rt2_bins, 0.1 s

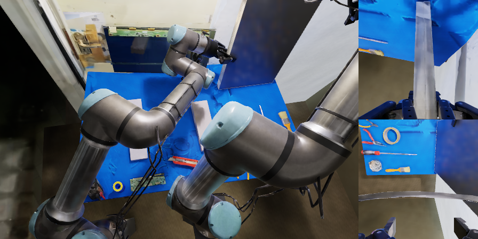R 491 -591 583, 0 -42 -91, 100 -1 0, 88. L 650 -436 207, -9 -89 -45, 98 0 -19, 32. Camera 82 -8 983, 36 -15 -92, -19 -98 9

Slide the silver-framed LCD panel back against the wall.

0 128 128 128 128 128 128 1 128 128 128 128 128 128 255
